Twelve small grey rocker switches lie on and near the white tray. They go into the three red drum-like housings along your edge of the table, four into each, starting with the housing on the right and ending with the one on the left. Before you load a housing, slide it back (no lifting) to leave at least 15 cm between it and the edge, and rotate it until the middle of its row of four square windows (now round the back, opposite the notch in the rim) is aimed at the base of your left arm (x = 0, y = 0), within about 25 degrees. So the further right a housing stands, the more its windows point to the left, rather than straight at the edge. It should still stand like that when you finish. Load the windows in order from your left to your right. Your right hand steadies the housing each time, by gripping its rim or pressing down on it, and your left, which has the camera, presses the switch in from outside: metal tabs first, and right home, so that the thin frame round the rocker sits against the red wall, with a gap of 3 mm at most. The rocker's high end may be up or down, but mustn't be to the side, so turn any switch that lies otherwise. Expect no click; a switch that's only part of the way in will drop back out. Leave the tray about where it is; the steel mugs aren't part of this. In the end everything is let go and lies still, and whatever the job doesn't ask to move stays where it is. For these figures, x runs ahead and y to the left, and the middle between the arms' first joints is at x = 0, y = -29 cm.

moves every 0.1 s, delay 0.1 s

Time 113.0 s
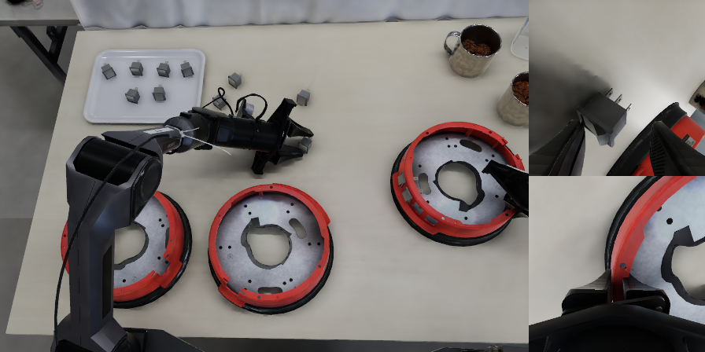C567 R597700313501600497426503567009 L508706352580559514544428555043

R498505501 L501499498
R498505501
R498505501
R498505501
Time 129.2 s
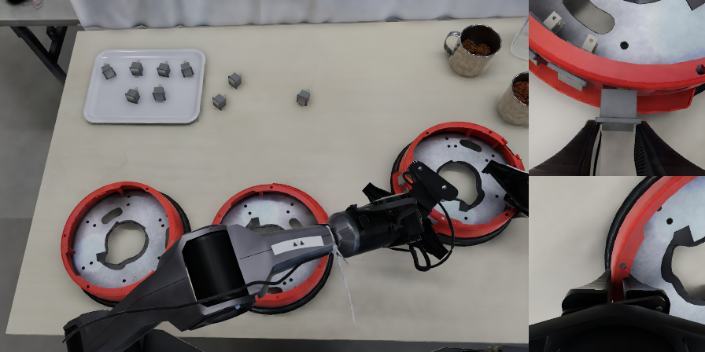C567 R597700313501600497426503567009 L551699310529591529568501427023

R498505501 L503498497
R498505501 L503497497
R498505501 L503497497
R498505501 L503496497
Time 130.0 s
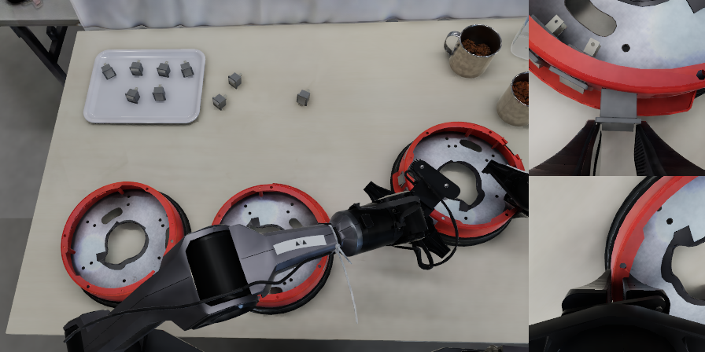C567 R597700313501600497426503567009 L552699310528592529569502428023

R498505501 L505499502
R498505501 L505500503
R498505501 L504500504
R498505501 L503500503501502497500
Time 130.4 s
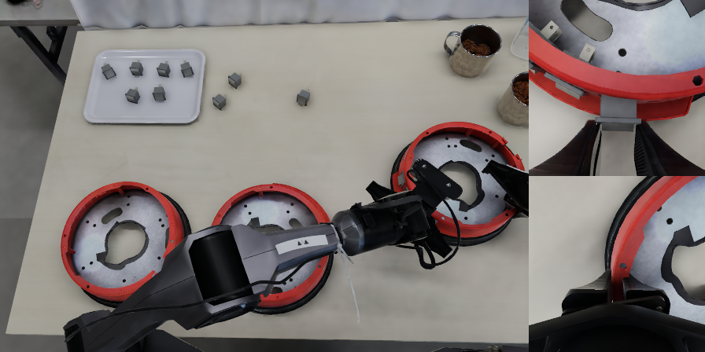C567 R597700313501600497426503567009 L553699311528591529569502427023

R498505501 L502500503503504496500
R498505501 L502501503504506494500
R498505501 L502500503505507494500
R498505501 L503500504506508493500
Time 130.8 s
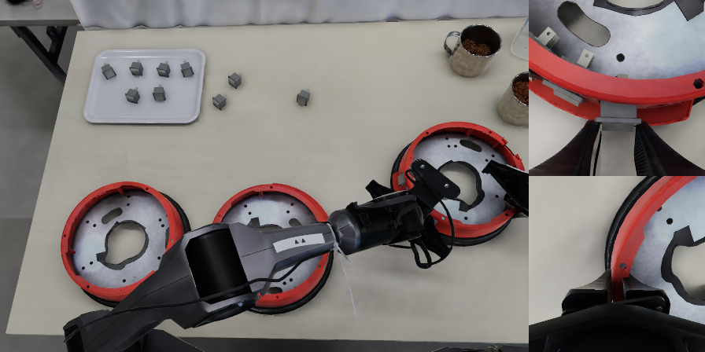C567 R597700313501600497426503567009 L553700311534589530565500424024

R498505501 L504500505506509493500
R498505501 L504501505505507494500
R498505501 L504501504504505496500
R498505501 L502500501502503498500
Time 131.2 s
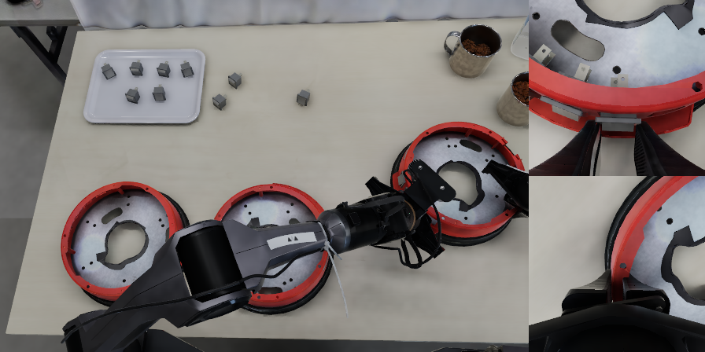C567 R597700313501600497426503567009 L555700313542585531560500420024

R498505501
R498505501
R498505501
R498505501
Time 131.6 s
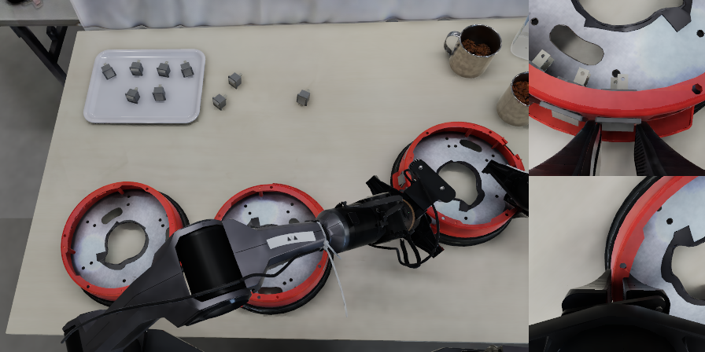C567 R597700313501600497426503567009 L555700313542585531559500419024

R498505501
R498505501
R498505501
R498505501
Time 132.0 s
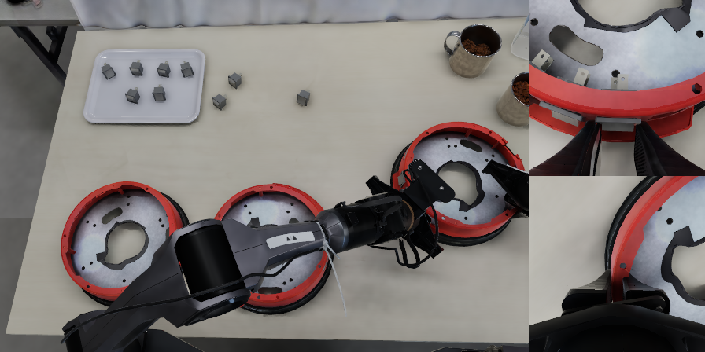C567 R597700313501600497426503567009 L555700313543585531558500419024

R498505501
R498505501
R498505501
R498505501
R498505501 L500500501500500500514
R498505501 L500500501500500500507
R498505501
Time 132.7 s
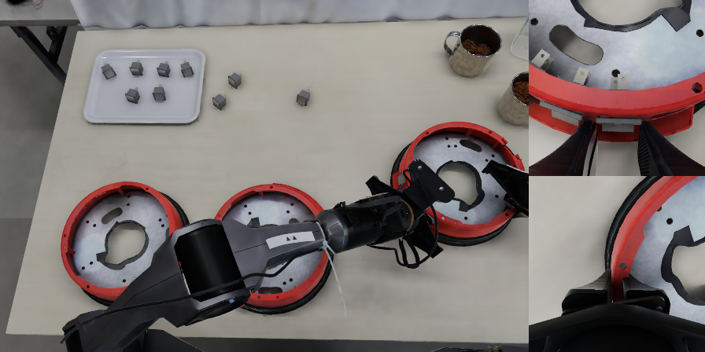C567 R597700313501600497426503567009 L555701313543585531558500419033

R498505501
R498505501
R498505501
R498505501
R498505501 L498499498
R498505501 L496498495
R498505501 L493500494499501499504
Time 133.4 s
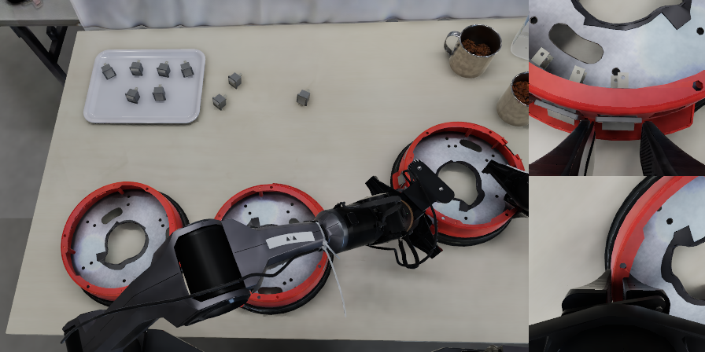C567 R597700313501600497426503567009 L554701313542585531558501419031

R498505501 L492500495498501497500
R498505501 L495499497499501497500
R498505501 L498498498
R498505501 L500497500499499498494
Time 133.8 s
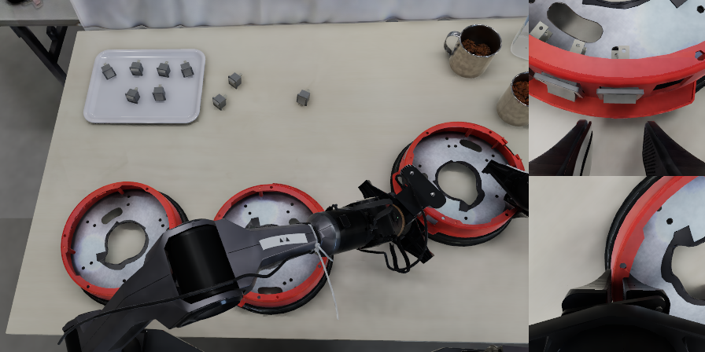C567 R597700313501600497426503567009 L551702311543585529557500418034

R498505501 L501496500499499498494
R498505501 L504497502499499498488
R498505501 L506497503500500499488
R498505501 L507497504500500499488
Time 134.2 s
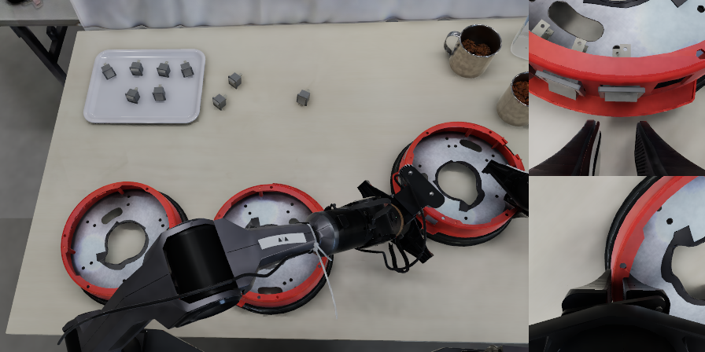C567 R597700313501600497426503567009 L552701311544585529557499418019

R498505501 L507499504500500499489
R498505501 L504504503499499501491
R498505501 L503506503
R498505501 L502507502
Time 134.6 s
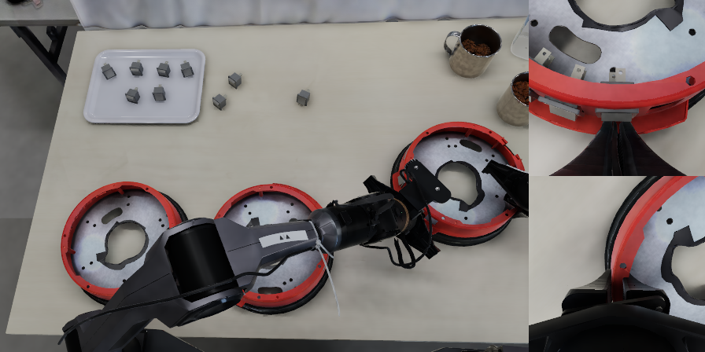C567 R597700313501600497426503567009 L554699312545584530557499418002

R498505501 L501506501
R498505501 L499504499
R498505501 L497504497
R498505501 L495504495
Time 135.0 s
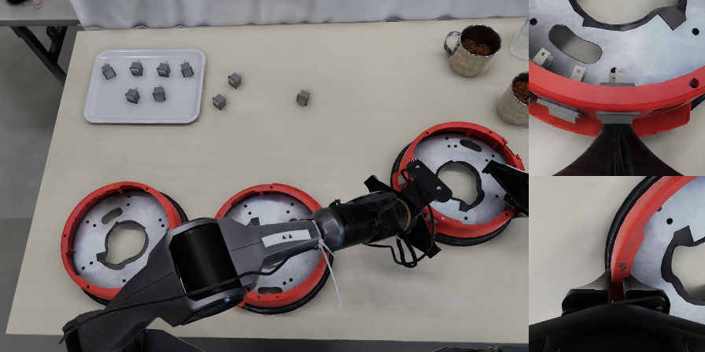C567 R597700313501600497426503567009 L554700312544585530557499418002

R498505501 L495503495
R498505501 L498499498
R498505501 L501497500
R498505501 L502497500
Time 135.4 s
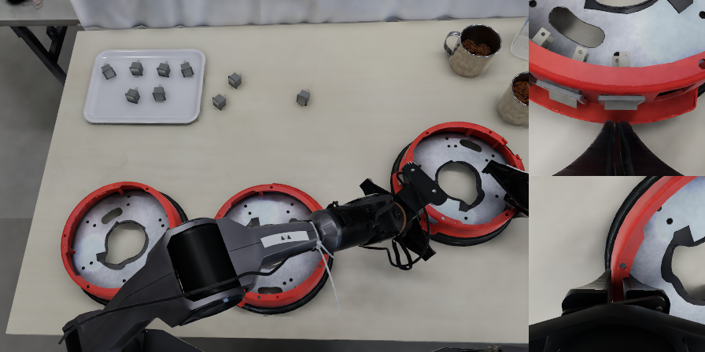C567 R597700313501600497426503567009 L552702312543585529557499418002

R498505501 L502497500
R498505501 L502497500
R498505501 L501498500
R498505501 L501498500
R498505501
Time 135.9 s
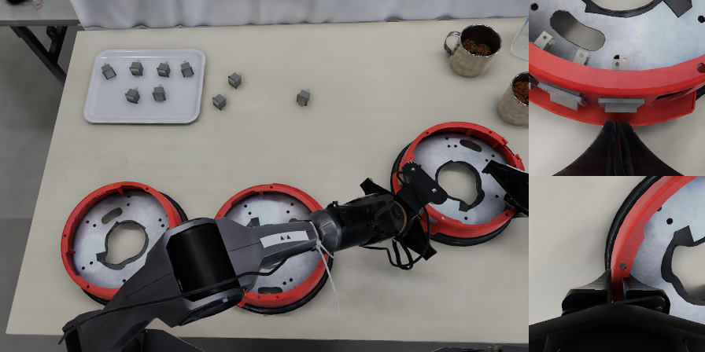C567 R597700313501600497426503567009 L553701312544585529558498418002

R498505501
R498505501
R498505501
R498505501
R498505501 L497491499
R498505501 L493482499
R498505501 L489472518501497498521
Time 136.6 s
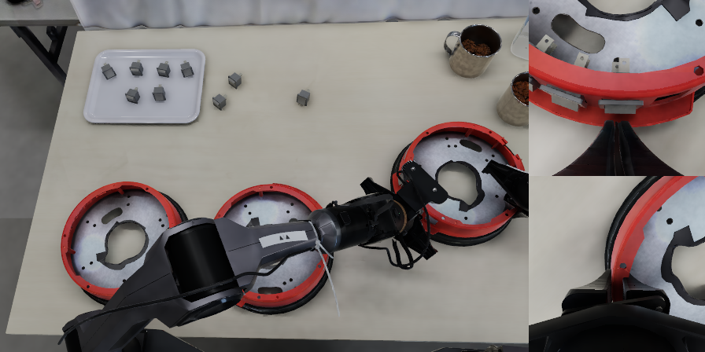C567 R597700313501600497426503567009 L552698312545584530558498418002

R498505501 L486469538502494498521
R498505501 L483479547501492499532
R498505501 L481489550500491501522
R498505501 L482495545500492502511
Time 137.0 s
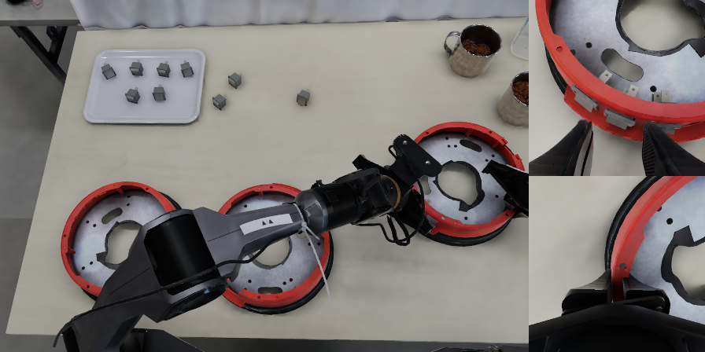C567 R597700313501600497426503567009 L548690324544582535564499423043

R498505501 L488499530499495502500
R498505501 L486505528499495502500
R498505501 L483510530498495503500
R498505501 L479512536498494504500
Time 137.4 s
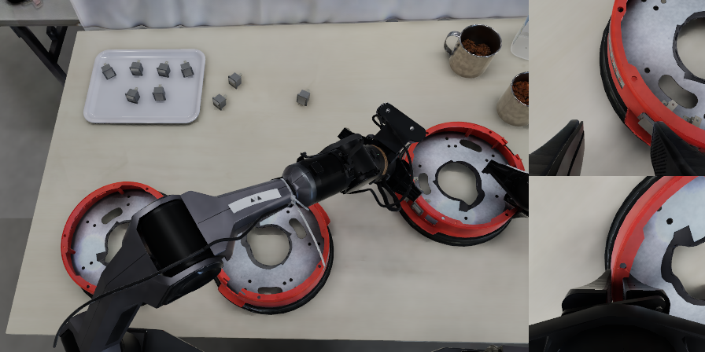C567 R597700313501600497426503567009 L544688335542582539568499427044

R498505501 L482511529498495504500
R498505501 L480511528498495503500
R498505501 L478511530497494503500
R498505501 L477512533497494503500
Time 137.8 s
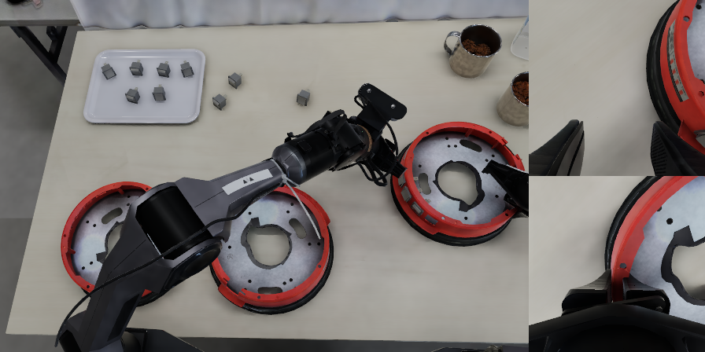C567 R597700313501600497426503567009 L537689345538583541573500432044

R498505501 L481511526497495503500
R498505501 L478512526497495503500
R498505501 L475513527497495504500
R498505501 L473513530497494504500
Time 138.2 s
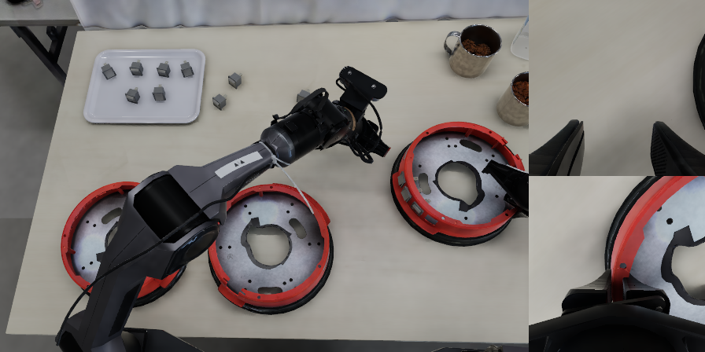C567 R597700313501600497426503567009 L530690354534584542577500437044

R498505501 L479512523497495503500
R498505501 L476513524497495503500
R498505501 L474514525497495503500
R498505501 L470515528496495503500
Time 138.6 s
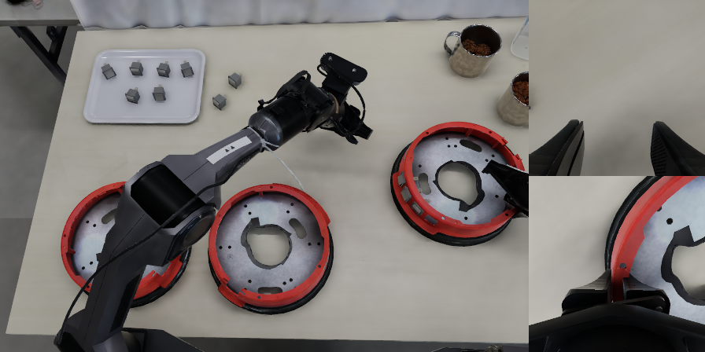C567 R597700313501600497426503567009 L522692363529585543581502442044

R498505501 L477513521496496503500
R498505501 L475514520496496502500
R498505501 L475515519497496502500
R498505501 L478516517497496502500
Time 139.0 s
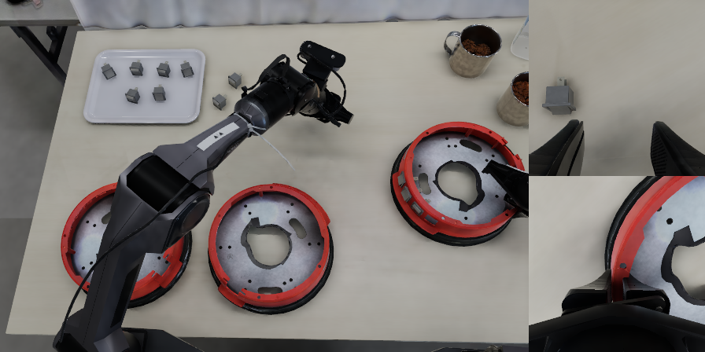C567 R597700313501600497426503567009 L513695370526587543584502446044

R498505501 L481516515497497502500
R498505501 L483514513497497502500
R498505501 L488511508497498501500
R498505501 L492512504497499501500
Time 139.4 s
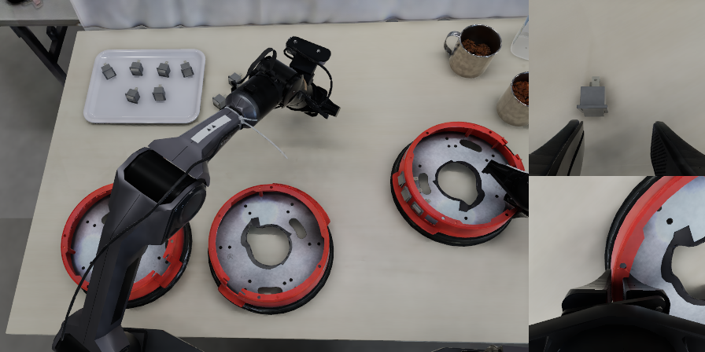C567 R597700313501600497426503567009 L508697375523587543586502450044

R498505501 L494514503
R498505501 L494515502
R498505501 L495515502
R498505501 L495515503498499501500
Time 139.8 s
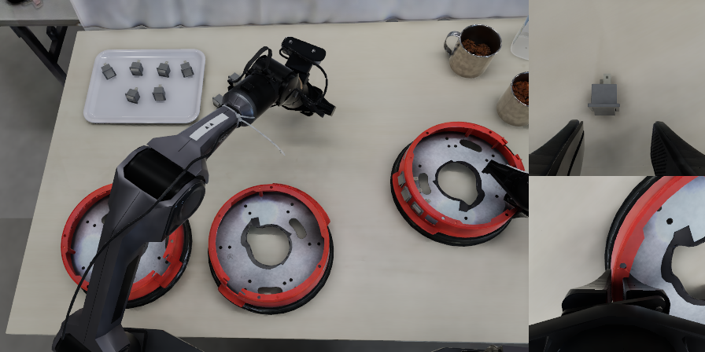C567 R597700313501600497426503567009 L507699376522588542586502450044

R498505501 L494516503
R498505501 L494516502
R498505501 L496513502
R498505501 L497510501
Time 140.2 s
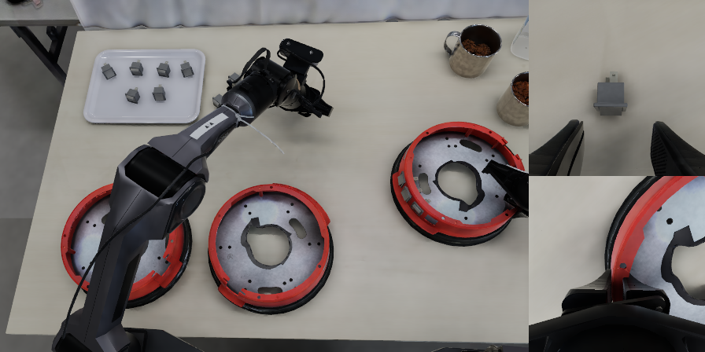C567 R597700313501600497426503567009 L505701376522588542587502450044

R498505501 L497509501
R498505501 L498509500
R498505501 L498509500
R498505501 L498509500
R498505501 L498507500
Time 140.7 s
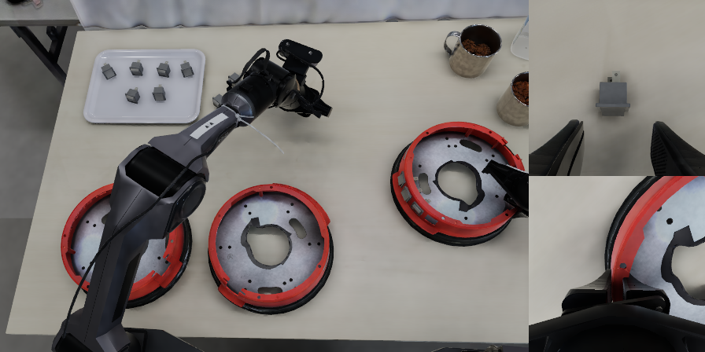C567 R597700313501600497426503567009 L505703376521589541587502451044

R498505501 L499504500
R498505501
R498505501
R498505501
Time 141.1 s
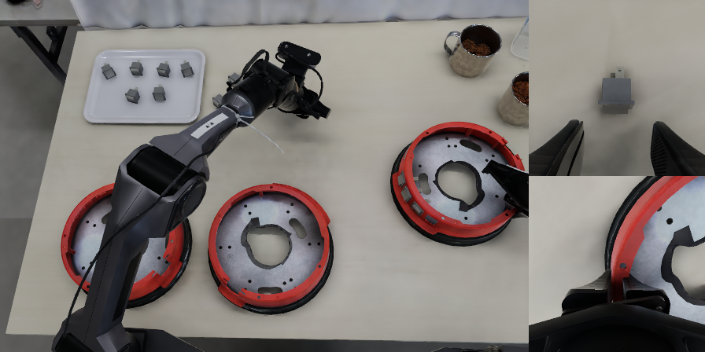C567 R597700313501600497426503567009 L505704376521589541587502451044

R498505501
R498505501
R498505501 L501503504499499499500
R498505501 L502506507
R498505501 L502510507499499499495
R498505501 L501511504499500500495
R498505501 L501510502
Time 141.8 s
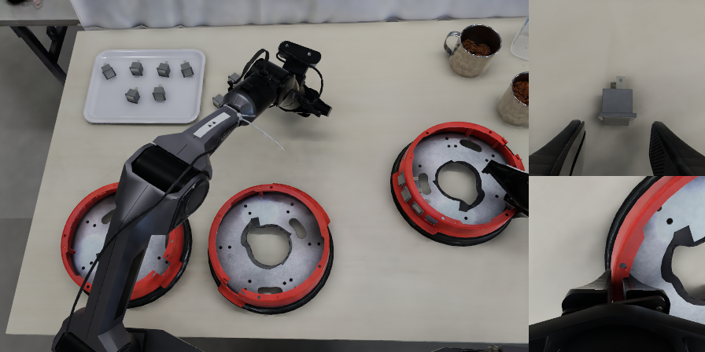C567 R597700313501600497426503567009 L505707378522589540587500451040

R498505501 L502508503
R498505501 L502504503
R498505501 L501504503
R498505501 L501505502
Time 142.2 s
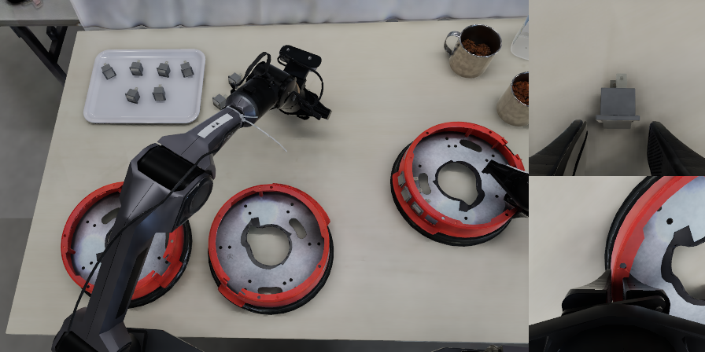C567 R597700313501600497426503567009 L506710379522589539587500451040

R498505501 L501504502
R498505501 L500502502
R498505501 L500501501
R498505501
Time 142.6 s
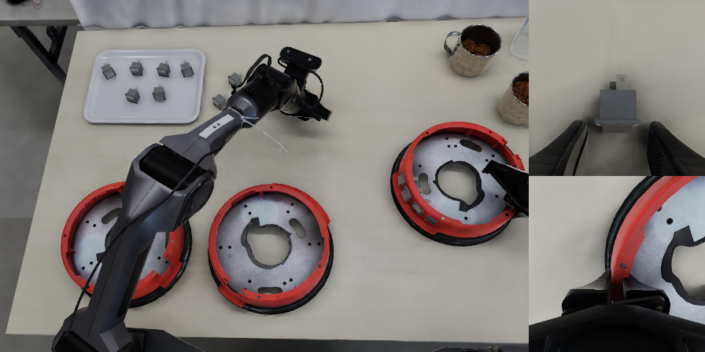C567 R597700313501600497426503567009 L506711379522589540587500451040

R498505501
R498505501
R498505501
R498505501
R498505501
R498505501
R498505501
R498505501
R498505501
R498505501
R498505501 L500496500
R498505501 L500493501
R498505501 L500494500
R498505501 L500495500
R498505501 L499497499
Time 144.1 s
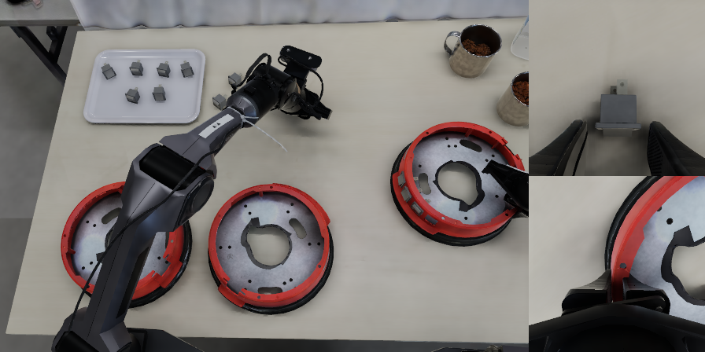C567 R597700313501600497426503567009 L506710379522589540587500451040

R498505501 L499497499
R498505501 L499497498
R498505501 L499497498
R498505501 L499497499
R498505501 L500497499
R498505501 L500497500
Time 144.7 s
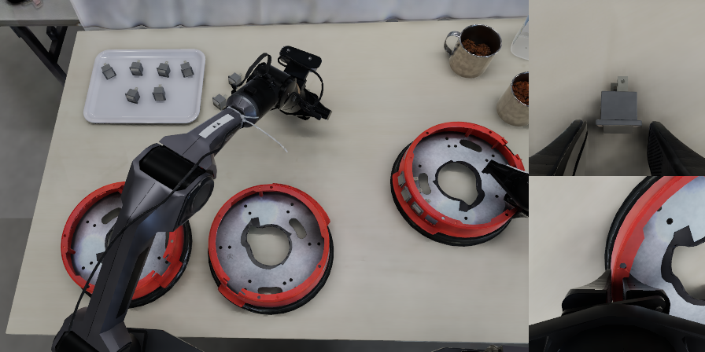C567 R597700313501600497426503567009 L506710379522589539587500451040

R498505501 L500497500
R498505501 L501497500
R498505501 L500498500
R498505501
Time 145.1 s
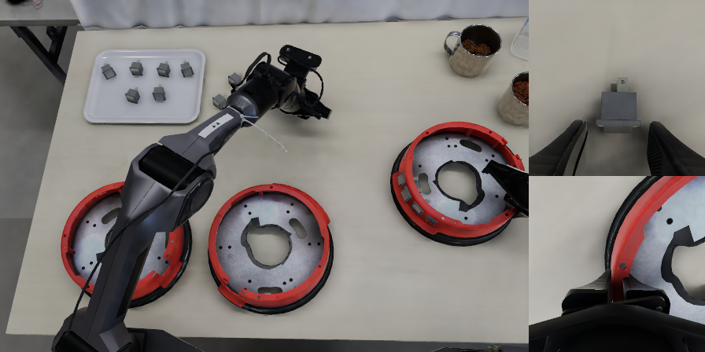C567 R597700313501600497426503567009 L506709379522589540587500451040

R498505501
R498505501
R498505501
R498505501 L500501500499499500494
R498505501 L500501500499499500494
R498505501 L500501500499500500488
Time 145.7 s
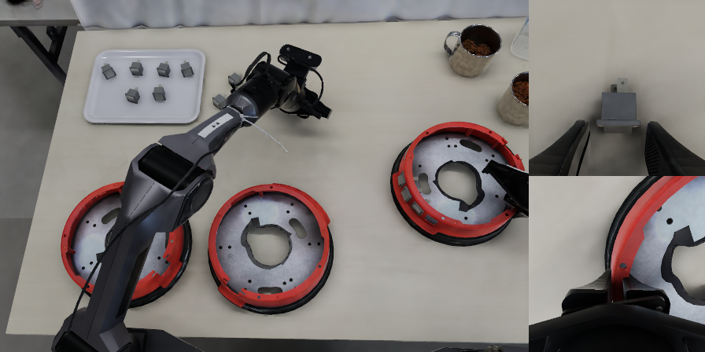C567 R597700313501600497426503567009 L506709379522589540587500451034

R498505501 L500501500500500500488
R498505501 L501501500500500500488
R498505501 L500501501500500500488
R498505501 L500501501500500500488
